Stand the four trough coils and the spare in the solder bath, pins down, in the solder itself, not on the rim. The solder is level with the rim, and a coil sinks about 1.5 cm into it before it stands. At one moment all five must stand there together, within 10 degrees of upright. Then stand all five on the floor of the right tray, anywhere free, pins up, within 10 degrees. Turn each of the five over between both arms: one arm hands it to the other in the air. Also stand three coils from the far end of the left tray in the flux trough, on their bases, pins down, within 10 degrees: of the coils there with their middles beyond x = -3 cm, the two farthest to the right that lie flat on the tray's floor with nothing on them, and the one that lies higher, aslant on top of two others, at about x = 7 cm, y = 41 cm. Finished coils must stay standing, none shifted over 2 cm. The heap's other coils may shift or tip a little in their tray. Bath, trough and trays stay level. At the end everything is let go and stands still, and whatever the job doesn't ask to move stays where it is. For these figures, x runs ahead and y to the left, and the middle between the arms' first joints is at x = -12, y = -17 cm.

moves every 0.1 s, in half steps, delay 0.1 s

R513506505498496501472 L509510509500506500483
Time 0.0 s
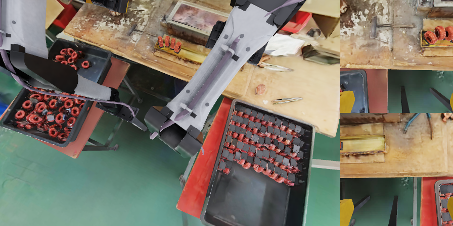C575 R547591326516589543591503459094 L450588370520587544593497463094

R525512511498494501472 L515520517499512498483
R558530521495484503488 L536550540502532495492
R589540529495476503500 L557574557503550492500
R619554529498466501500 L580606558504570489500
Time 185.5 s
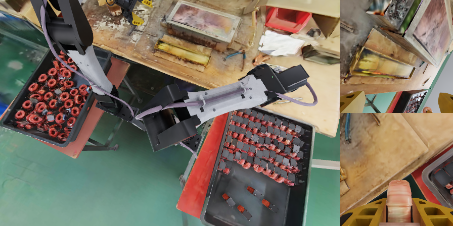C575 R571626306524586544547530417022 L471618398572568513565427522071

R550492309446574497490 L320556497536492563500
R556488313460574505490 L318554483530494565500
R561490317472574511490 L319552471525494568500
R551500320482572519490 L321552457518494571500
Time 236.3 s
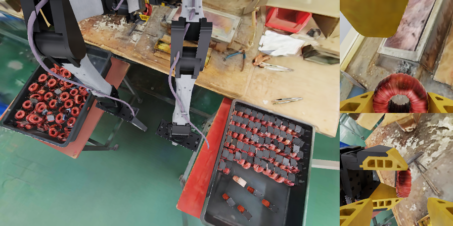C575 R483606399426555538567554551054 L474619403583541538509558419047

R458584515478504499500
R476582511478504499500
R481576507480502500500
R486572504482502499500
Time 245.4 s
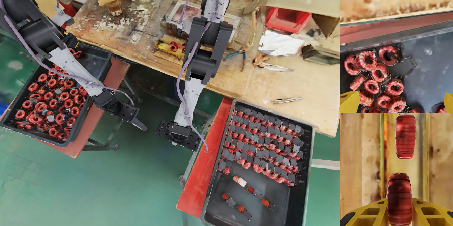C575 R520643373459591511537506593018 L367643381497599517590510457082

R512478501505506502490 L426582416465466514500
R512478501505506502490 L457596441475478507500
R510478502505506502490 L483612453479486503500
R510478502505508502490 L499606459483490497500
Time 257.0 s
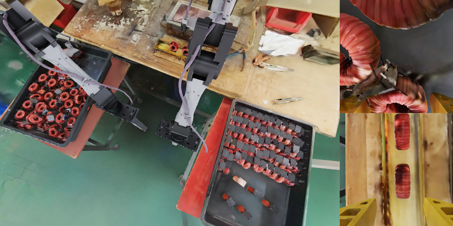C575 R524635372458590514541505591046 L354680367490599497596509472055

R440372546510548526500 L503500503
R410386553498558538500 L503500503
R387400550485564549500 L503500503
R381404547475566556500 L503500503
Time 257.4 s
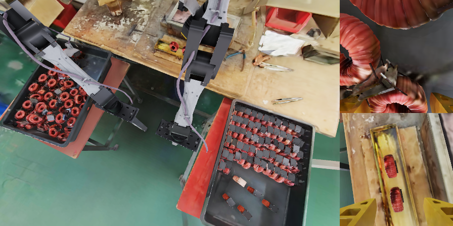C575 R515621379453584525559509581046 L354680367490599497596509472055

R381410542467566562500 L503500503
R382416539461564564500 L503500503
R382432531454558563500 L503500503
R383440523451552560500 L503500503
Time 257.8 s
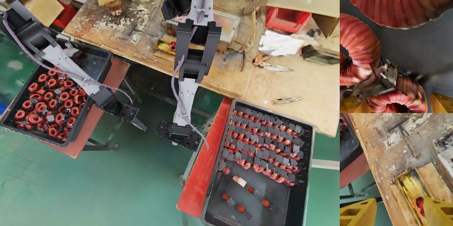C575 R495608386439574530573537557046 L354680367490599497596509472055

R393460521457540549500 L503500503
R402478521461532540500 L503500503
R423504520472520526500 L503500503
R439522520482514517500 L503500503
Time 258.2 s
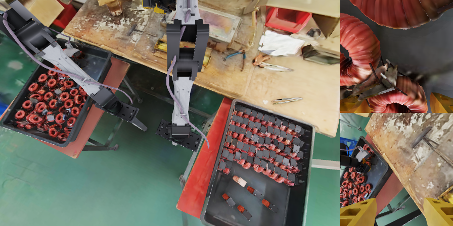C575 R477604389429564528570563534046 L354680367490599497596509472055

R461528511486508509500 L503500503
R476528505487506506500 L503500503
R494506505496506502500 L503500503
R504496505 L503500503
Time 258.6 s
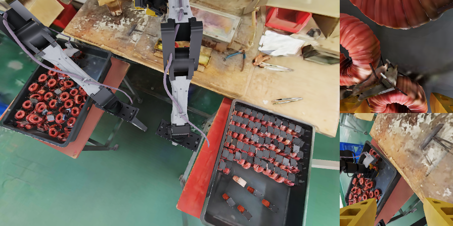C575 R470608391426562527568568527046 L354680367490599497596509472055

R508490503 L503500503
R506490504 L503500503
R506490504 L503500503
R506490504 L503500503
R506490504 L503500503
R506490504 L503500503
R507490506 L503500503
R506490504 L503500503
R506490504 L503500503
R506490504 L503500503
R506490504 L503500503
R506490504 L503500503
R506490504 L503500503
R506490504 L503500503500500500460
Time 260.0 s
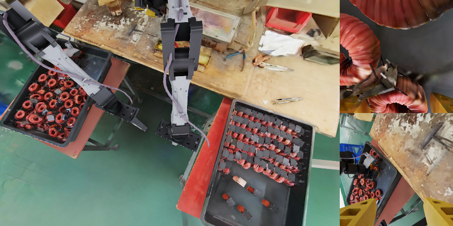C575 R469608391426562527567569526046 L354680367490599497596509472055

R506490504 L503500503500500500460
R506490504 L505500502500500500460
R504494505 L505500502500500500460
R503496503 L505500502500500500460
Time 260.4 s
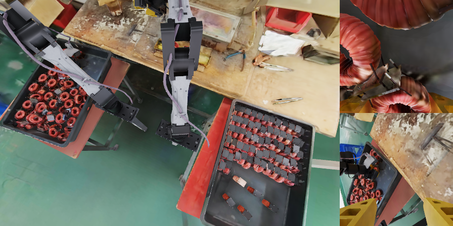C575 R469607391426562527568569526046 L353680367490599497596509472048

R503496503 L505500502
R503496503 L505500502
R503496503 L505500502
R503496503 L505500502
R503496503 L505500502
R503494503 L505500502
R503494503 L505500502
R503496503 L505500502
L505500502
L505500502
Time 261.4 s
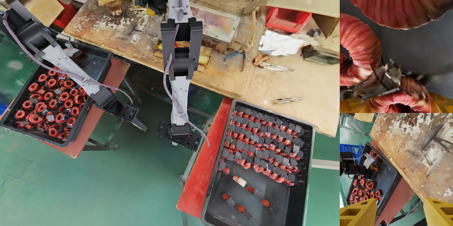C575 R470607391426562528568569526046 L353680367490599497596509472048

L505500502
L505500502
L505500502
L505500502
L505500502
L505500502
L505494502
L505488502
L508466503
L508444503
L506404508
L496364515503500505490
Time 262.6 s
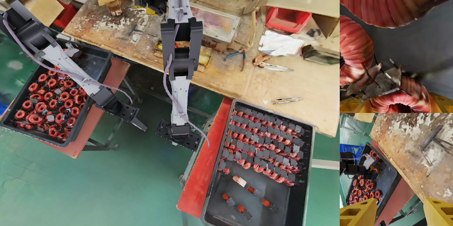C575 R470606392427562528568568527046 L355680367492600496596507471048

L480318527509498514490
L464286541516498521490
L482286550523490520490
L503304554527484516490
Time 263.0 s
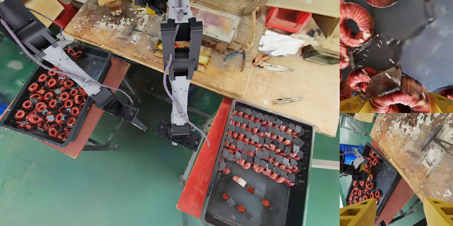C575 R470606392427562528568568527046 L357660365498600491596499472048

L545348574534466506490
L580382597540454497490
L620408616544438482490
L642418621546426470490
